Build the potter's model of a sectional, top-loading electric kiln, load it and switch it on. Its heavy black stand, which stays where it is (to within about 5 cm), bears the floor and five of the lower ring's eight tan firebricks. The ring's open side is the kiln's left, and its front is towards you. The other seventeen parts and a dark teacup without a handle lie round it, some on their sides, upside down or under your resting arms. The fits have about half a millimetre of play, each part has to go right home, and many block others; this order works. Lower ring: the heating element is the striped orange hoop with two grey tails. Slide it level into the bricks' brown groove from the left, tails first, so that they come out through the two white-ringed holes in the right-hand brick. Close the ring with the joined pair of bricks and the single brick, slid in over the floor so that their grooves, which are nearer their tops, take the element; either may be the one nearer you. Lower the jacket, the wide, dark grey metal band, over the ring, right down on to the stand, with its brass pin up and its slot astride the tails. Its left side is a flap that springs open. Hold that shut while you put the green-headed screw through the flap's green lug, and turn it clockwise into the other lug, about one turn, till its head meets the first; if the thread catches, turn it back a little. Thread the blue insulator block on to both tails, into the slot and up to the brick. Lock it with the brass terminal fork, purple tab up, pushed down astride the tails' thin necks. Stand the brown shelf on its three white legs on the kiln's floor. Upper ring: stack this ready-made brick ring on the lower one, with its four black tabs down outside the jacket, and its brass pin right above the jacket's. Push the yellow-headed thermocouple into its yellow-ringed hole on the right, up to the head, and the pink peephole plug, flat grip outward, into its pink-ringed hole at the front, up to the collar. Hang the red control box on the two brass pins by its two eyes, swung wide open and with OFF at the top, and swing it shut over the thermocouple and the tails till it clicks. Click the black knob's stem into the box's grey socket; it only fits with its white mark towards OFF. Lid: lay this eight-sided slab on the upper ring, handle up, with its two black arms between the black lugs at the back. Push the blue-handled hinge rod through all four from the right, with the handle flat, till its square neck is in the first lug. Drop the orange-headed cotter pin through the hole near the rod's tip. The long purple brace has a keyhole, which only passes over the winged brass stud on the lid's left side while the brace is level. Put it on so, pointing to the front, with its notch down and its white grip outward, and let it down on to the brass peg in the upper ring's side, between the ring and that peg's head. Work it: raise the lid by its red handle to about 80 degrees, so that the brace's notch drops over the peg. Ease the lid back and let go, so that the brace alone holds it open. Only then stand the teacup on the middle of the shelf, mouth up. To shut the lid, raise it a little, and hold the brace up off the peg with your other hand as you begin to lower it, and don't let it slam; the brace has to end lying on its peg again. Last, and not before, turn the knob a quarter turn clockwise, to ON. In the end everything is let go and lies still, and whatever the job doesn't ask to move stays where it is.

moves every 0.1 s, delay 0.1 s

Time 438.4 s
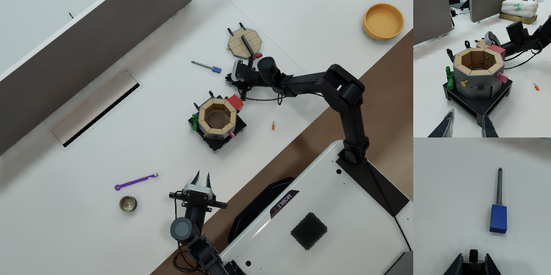C578 R515800375413545522521492597021 L494748278520522595598502479028

R500501499500500500490
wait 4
R502486500
R503472499501500500490
R512471494507496501490
R520479490514493502490
R525488486517491501490
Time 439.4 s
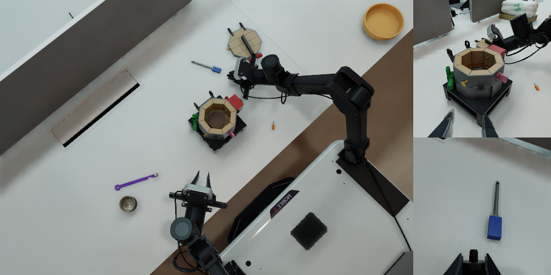C578 R518792373413543523519487597021 L494748278520522595598502479028

R523485485520490502490
R520482486522490503490
R519483486522490503490
R516484486522491503490
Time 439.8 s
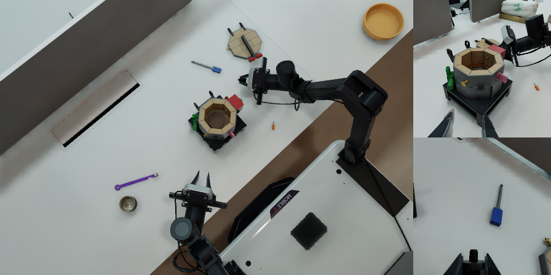C578 R528789368410537523509465593021 L494748278520522595598502479028

R514484487522491503490
R513485487522491503490
R512486487522492503490
R509486487522492503490
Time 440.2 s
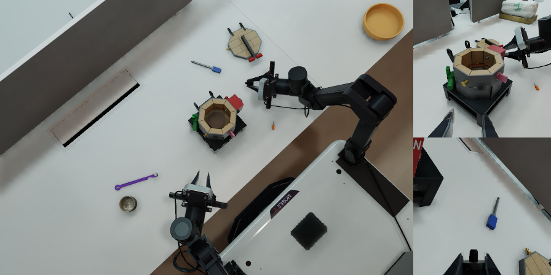C578 R534785363407529522501442581021 L494748278520522595598502479028

R507486487522493503490
R505487487522493503490
R504488487523493503490
R501487488523494503490
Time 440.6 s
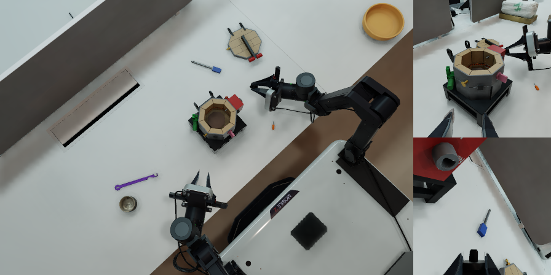C578 R537781359405521522497422563021 L494748278520522595598502479028

R499488487523494503490
R497490488522495503490
R496492489522496502490
R494492489522496503490
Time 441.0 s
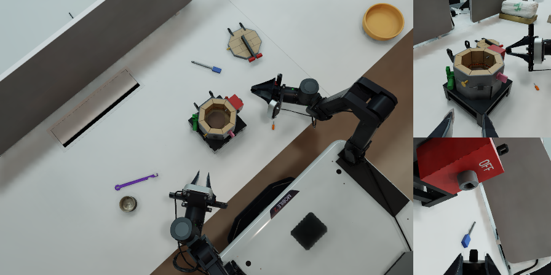C578 R536777355403513520496408539021 L494748278520522595598502479028

R493492490522497503490
R491492490522498503490
R490492492521498503490
R493495495515499502490
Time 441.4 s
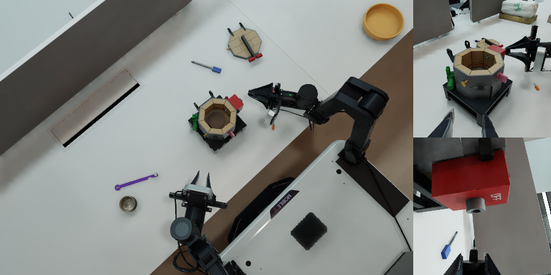C578 R533775351402505517497401513021 L494748278520522595598502479028

R494496497509500501490
R494498496505500501490
R493499496503500500490
R494499496503501500490
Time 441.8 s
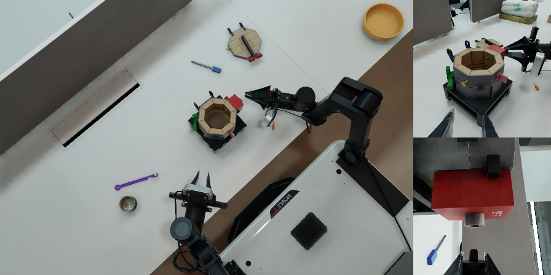C578 R530773349401502516498400501021 L494748278520522595598502479028

R494499496
R495500497502501500490
R497500499
hold
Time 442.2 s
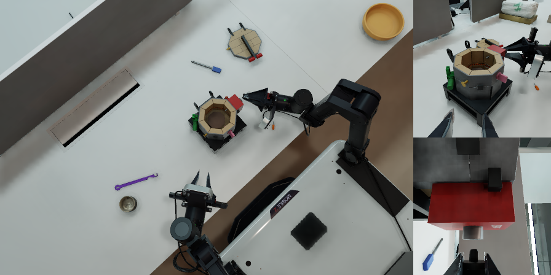C578 R528773347401501516498400498021 L494748278520522595598502479028

hold
hold
R498500499501501501490
R496500497503503502490
R497499498502502502490
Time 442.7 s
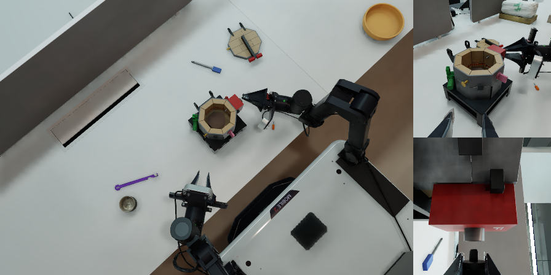C578 R528773347402501517499400497021 L494748278520522595598502479028

R499498500
hold
hold
hold
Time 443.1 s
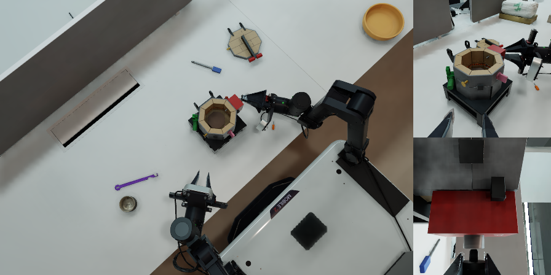C578 R527773346402499518500400496021 L494748278520522595598502479028

hold
R498500499
R495500497
R494500496
R494500494
R495501493
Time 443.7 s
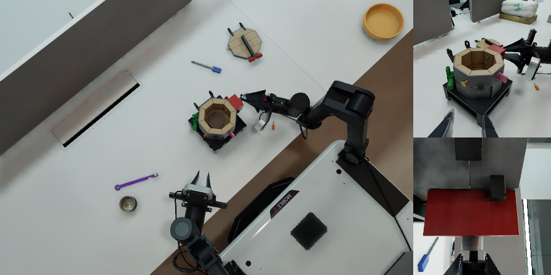C578 R526773347402498521501400496021 L494748278520522595598502479028

R495501490500496500490
R494501486500493500490
R494501483500492500490
R493501482500491499490
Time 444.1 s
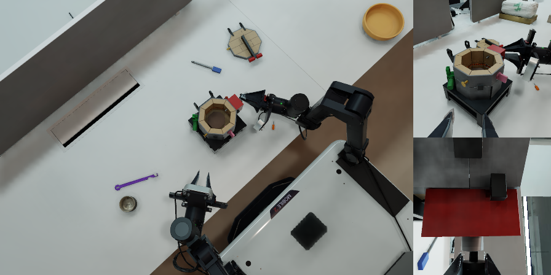C578 R526773347403498523501400496021 L494748278520522595598502479028

R493501482500491499490
R493501482500491499490
R494501482500491499490
R494501482500491499490
R493501482500491499490
R493501482500491499490
R493501482500491499490
R494501482500491499490
R493501482500491499490
R493501482500491499490
R496501486500491499490
R499502489499491499490
R498502489499491499490
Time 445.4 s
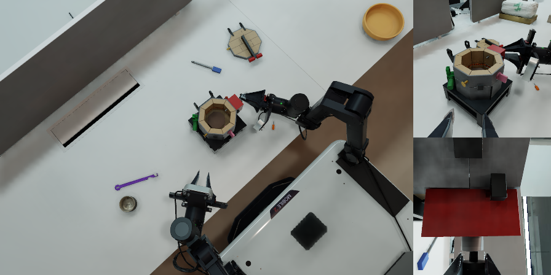C578 R526773347402498522501400496021 L494748278520522595598502479028

R500501492499493499490
R501502495499495499490
R502502497499496499490
R504501500498497499490
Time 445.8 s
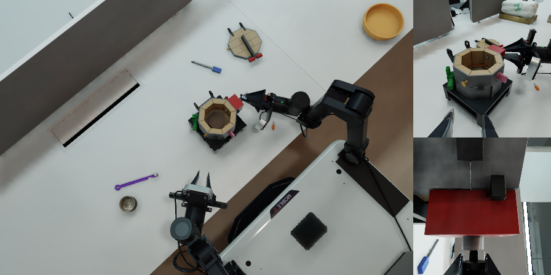C578 R526773347402498518501400496021 L494748278520522595598502479028

R505501502498498499490
R505501504
R503501502
hold
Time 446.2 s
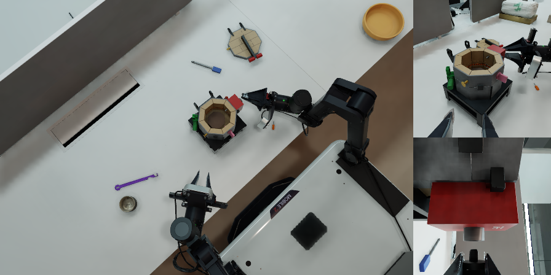C578 R528773348401499517500400496021 L494748278520522595598502479028

R500501498
R500501498
R500501498
R500501498
hold
R499500496500501500490
R497499495501503501490
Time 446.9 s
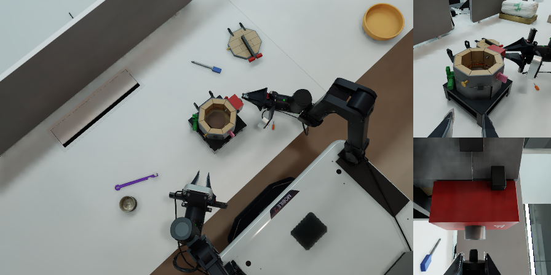C578 R528773348401500516500400497021 L494748278520522595598502479028

R498498497501503501490
R500498501
hold
hold
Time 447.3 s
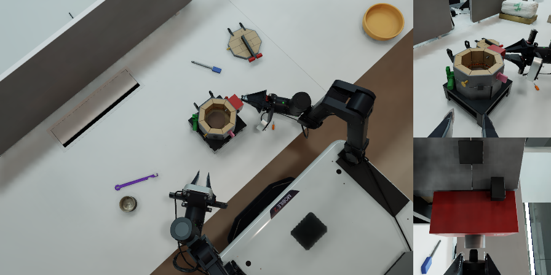C578 R527773346402499518500400497021 L494748278520522595598502479028

hold
hold
hold
hold
hold
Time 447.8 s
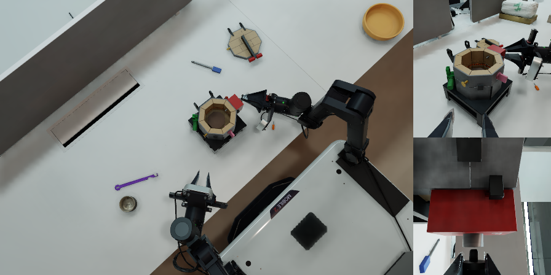C578 R527773346402499518501400496021 L494748278520522595598502479028

R499500500
R498500500
R498500500
R498501499
R499502498
R499501498
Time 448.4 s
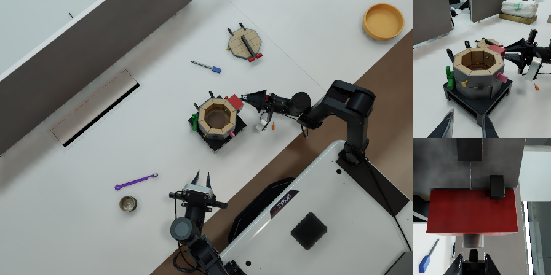C578 R527773346402499519501400496021 L494748278520522595598502479028

R500499498
R500498498
R499498499
R498497500
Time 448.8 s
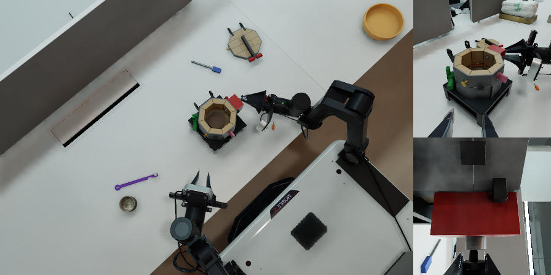C578 R527773346402499519500400496021 L494748278520522595598502479028

R498498500
R498499500
R498500500
R498501500
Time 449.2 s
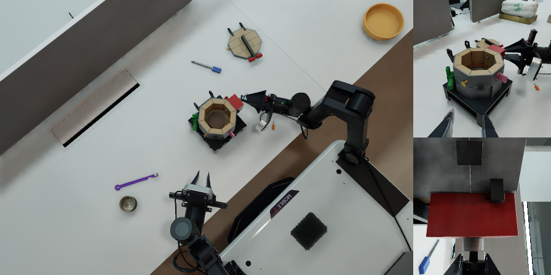C578 R526773346402498519501400496021 L494748278520522595598502479028

R498501499
R498501498
R496500496
R494500494
R494500492500497500490
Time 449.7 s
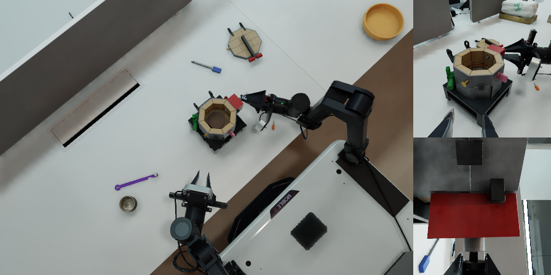C578 R526773347402498521501400496021 L494748278520522595598502479028

R494500488500494500490
R493500485500492499490
R492500484500492499490
R492501484500492499490
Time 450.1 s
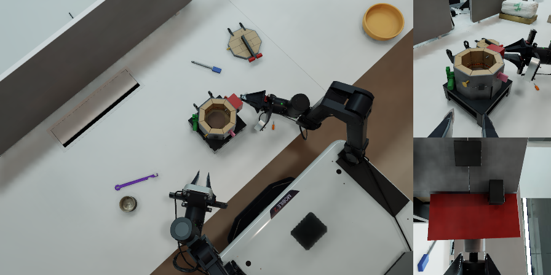C578 R526773347402498522501400496021 L494748278520522595598502479028

R493501484500492499490
R497500491500495500490
R497501491500495500490
R497500491500495500490
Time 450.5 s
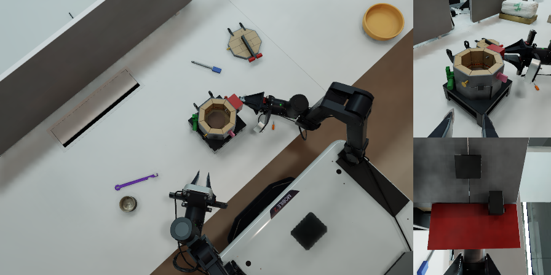C578 R525773345402498519501400496021 L494748278520522595598502479028

R497500491500495500490
R497500491500495499490
R497500492500495499490
R497501491500495499490
R497501491500495500490
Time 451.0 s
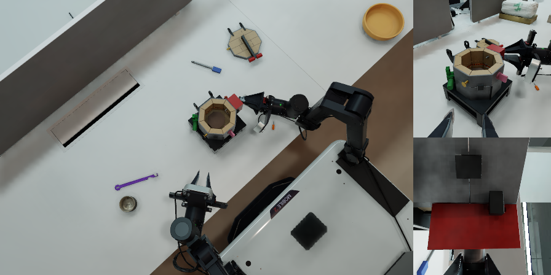C578 R525773345402498519501400495021 L494748278520522595598502479028

R497500492499495500490
R497500491499495500490
R497501491499495500490
R497500492499495500490
R497500491499495500490
R497501491499495499490
R497500491499495499490
R497501491499495499490
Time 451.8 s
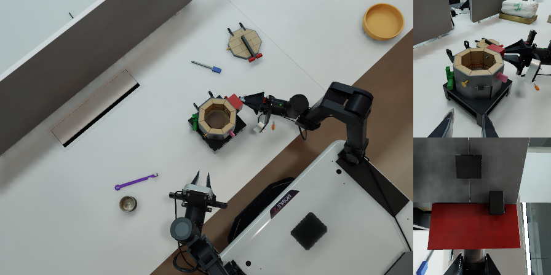C578 R525773345402498519501400495021 L494748278520522595598502479028

R497501492499495500490
R497501491500495500490
R497500491500495500490
R497500491499495500490
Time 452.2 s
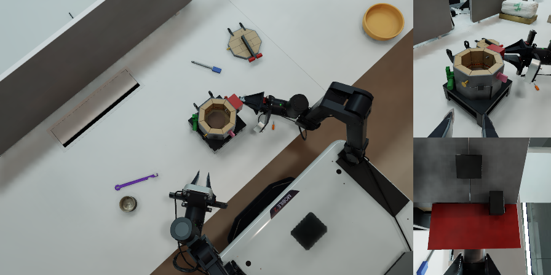C578 R525773345402498518501400495021 L494748278520522595598502479028

R497500491499495500490
R497500491499495500490
R497500491499495500490
R497500491499495500490
R497500492500496500490
R498500495500497500490
R499500498500499500490
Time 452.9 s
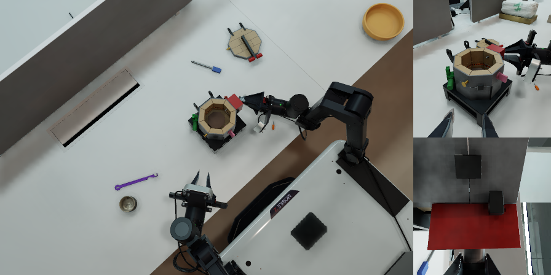C578 R525773345402498518501400496021 L494748278520522595598502479028

R499500497500499500523
R499500497500499500523
R500500501500500500515
hold
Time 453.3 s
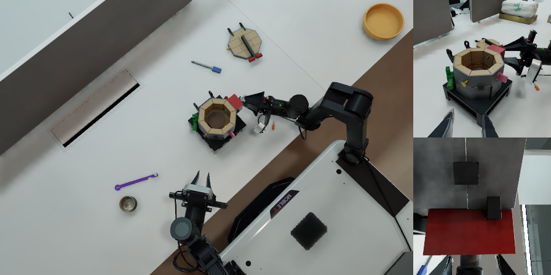C578 R524772344401497517502400495042 L494748278520522595598502479028

R501502501
R501501501
R500502501
R500502501
R501502501
R510502500
R520503498
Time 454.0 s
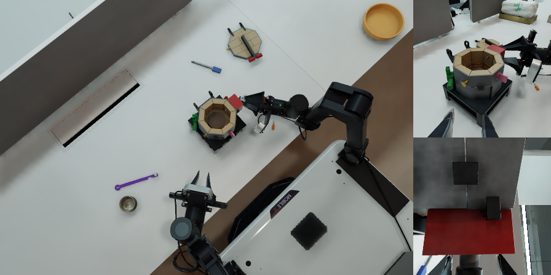C578 R524773343401498516502400496043 L494748278520522595598502479028

R529498505498504500500
R534492515497508502500
R532488526492511503500
R529487532489513503500
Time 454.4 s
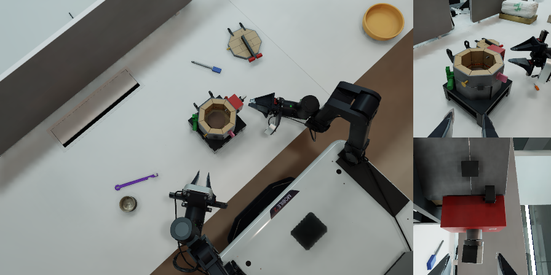C578 R534772343401499516501400500043 L494748278520522595598502479028

R522490531489512502500
R521495532487512501500
R523496535485514502500
R519497529488512502500
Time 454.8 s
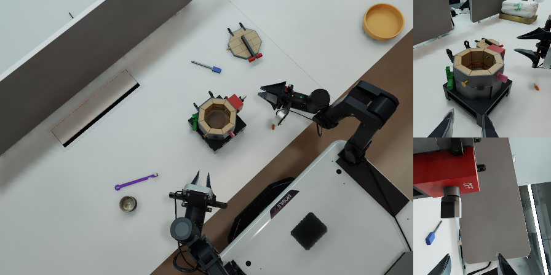C578 R542768352404498527506401513043 L494748278520522595598502479028

R518499530487513501496
R520498536485515502500
R521498541482517502500
R520500541481517503500
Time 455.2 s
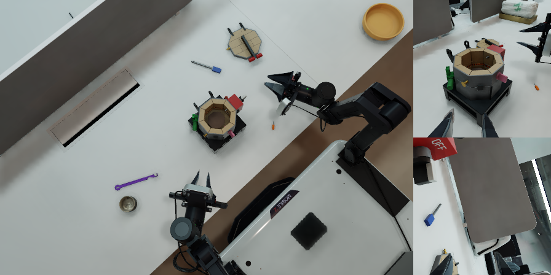C578 R548766361407500538511405528039 L494748278520522595598502479028

R518502539481517503500
R517504538482518502500
R515505537482518502500
R514507537482518502500
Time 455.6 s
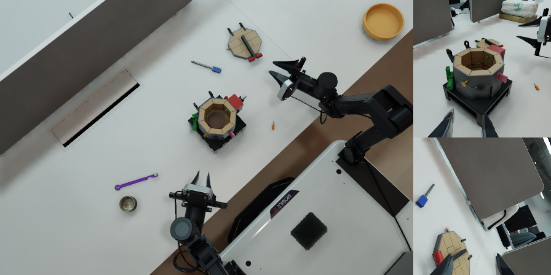C578 R553766373414507551520413546039 L494748278520522595598502479028

R511508535482518503494
R510508533482518503494
R508511532482518502500
R507513531482518502500
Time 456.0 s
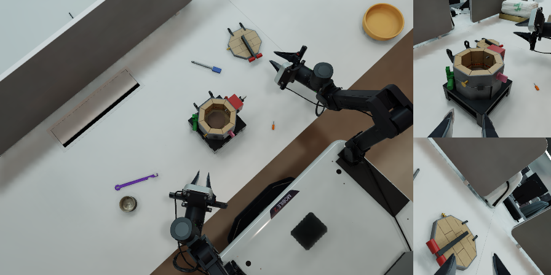C578 R554768383423516561532426559034 L494748278520522595598502479028

R506514529482518502500
R505514527482518502500
R503514526483518502500
R502515525483518502500
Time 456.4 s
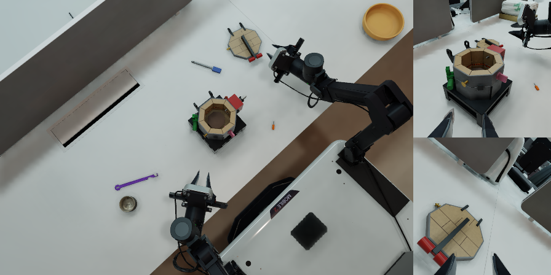C578 R553772392433528568545442568034 L494748278520522595598502479028

R501515523483518502495
R500514522483518502495
R499515520483518502500
R498515518483518501500
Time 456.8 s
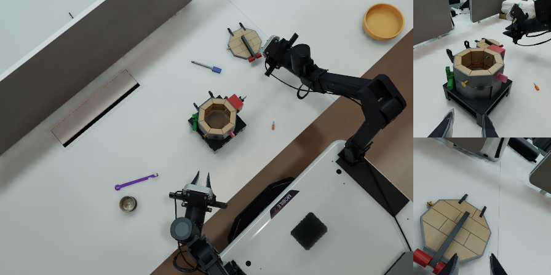C578 R549777399442541571558460571029 L494748278520522595598502479028

R497515516483518501500
R497515516483517501500
R497515514483517501495
R497514512483517501495
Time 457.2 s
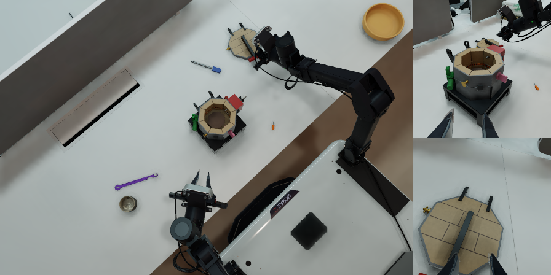C578 R544782403452555568570478568028 L494748278520522595598502479028

R502510508490513499500
R503508507491512499500
R502507508491512499500
R500506508492512499500
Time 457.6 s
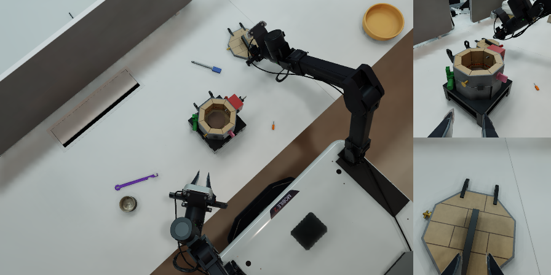C578 R540786404458565563578491562025 L494748278520522595598502479028

R505505506495510498500
R506504506496509498500
R505502507496509498500
R503503507496509498500
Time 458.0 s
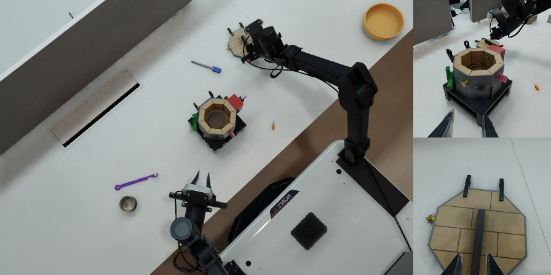C578 R537787405461570560583499556025 L494748278520522595598502479028

R503504506495509498500
R504504506495509498500
R507502506497507497500
R508500506500505497500
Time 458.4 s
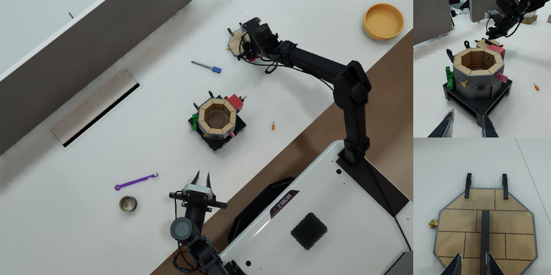C578 R535789405464574556586504551025 L494748278520522595598502479028

R508499506502504497500
R508499506502503497500
R509498506502503497500
R509498507502503497500
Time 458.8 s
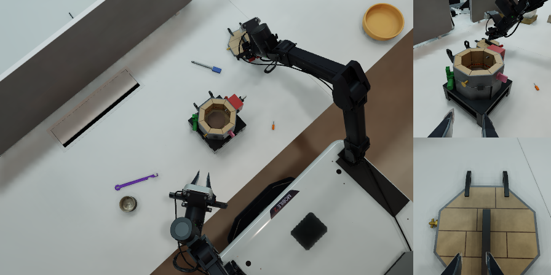C578 R535789405464575555587504550025 L494748278520522595598502479028

R509498506502503497500
R508498506503503497500
R508499506502503497500
R509498507502504497500
R509498507503504497500
R509499507503503497500
R509499507503503497500
R509499507503503497500
R509498507503503497500
R509498507503503497500
R509498507502504497500
R509498507502504497500
R509498507503503497500
R509499507503503497500
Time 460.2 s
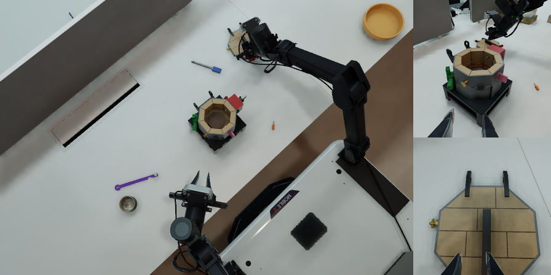C578 R535789405464575555587505550025 L494748278520522595598502479028

R509499507503503497500
R509498507503503497500
R509498507503503497500
R509498507503503497500
R509498507502503497500
R509498507502504497500
R507499505502503498500
R507499505502502498500
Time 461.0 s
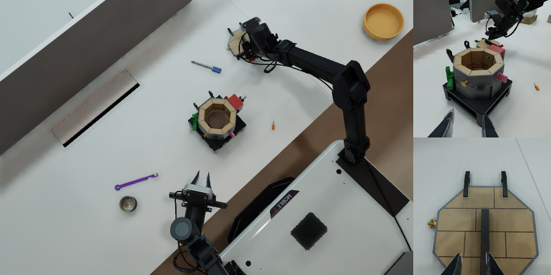C578 R535789405465575556587504549025 L494748278520522595598502479028

R506499505502502498500
R506498505502502498500
R506498505502502498500
R506505511502503498500
R506510515502503498500
R506511517503503497500
R506507515503502498500
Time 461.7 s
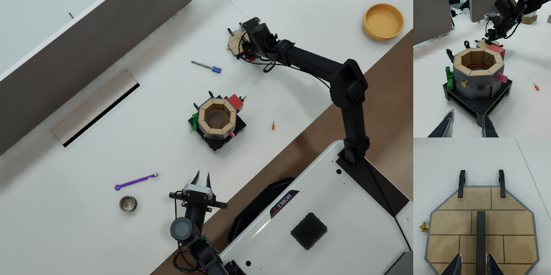C578 R536793407466576556588503548025 L494748278520522595598502479028

R504503513503502498500
R503502512502502498500
R502503511502502498500
R503504510502501498500
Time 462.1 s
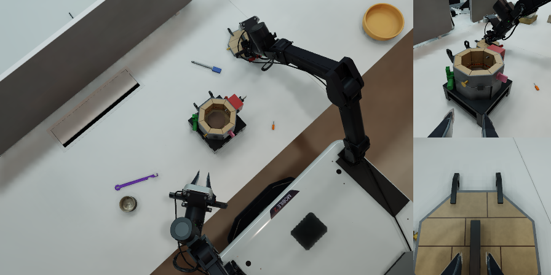C578 R535795410467575557588503548025 L494748278520522595598502479028

R504505510502501498500
R503504510
R503501508
R503499506
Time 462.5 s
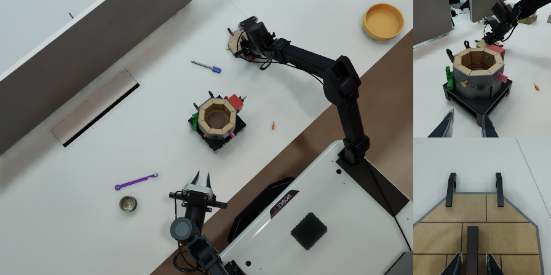C578 R535798411467575557588502548025 L494748278520522595598502479028

R504497506
R504497506
R504498505
R505498505
R505498505
R505498505
R505498505
R505498505
R504499505
R503499503
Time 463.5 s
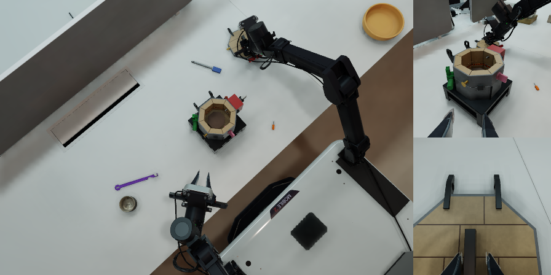C578 R535797412467575557588501548025 L494748278520522595598502479028

R501499502
hold
hold
R502501501
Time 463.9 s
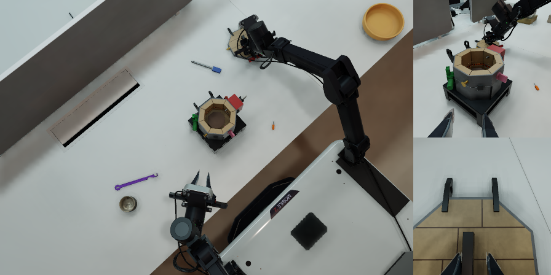C578 R535797413468575558588501548025 L494748278520522595598502479028

R502501501
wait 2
R499502498
R497503496
R497502497
R498502498
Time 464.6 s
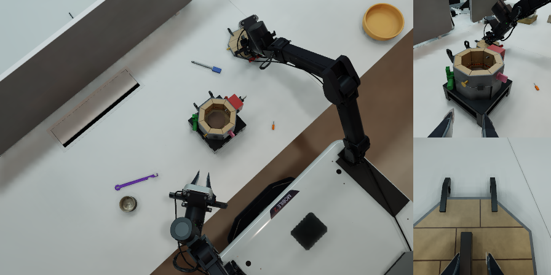C578 R535797413469575559588500547025 L494748278520522595598502479028

R499501499
hold
hold
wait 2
R500501499500501500475
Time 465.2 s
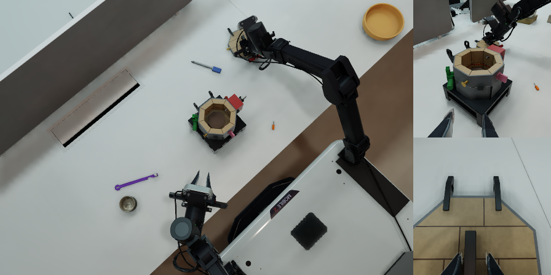C578 R535797412469575558588500548025 L494748278520522595598502479028

R500500500500501500475
R501500500500501500489
R501501500500500500492
R500501500500500500492
